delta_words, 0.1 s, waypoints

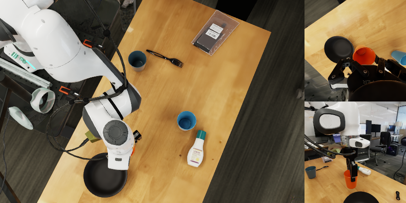R -100 1274 144, 0 100 -2, 77 1 64, 76. Camera 1420, 0 97 25, 100 0 0

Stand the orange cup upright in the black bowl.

R left 40 up 10 near 40 tipaway 1 cw 4 close 40
